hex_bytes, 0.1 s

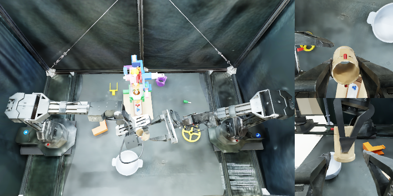R 24 826 217, -96 10 -24, -24 6 97, 55. L -9 821 206, 40 89 -23, -90 34 -26, 39. Camera 1043, 1 90 43, 100 -2 0

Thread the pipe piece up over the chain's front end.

7FD8098258008008001278008008008008008008C8
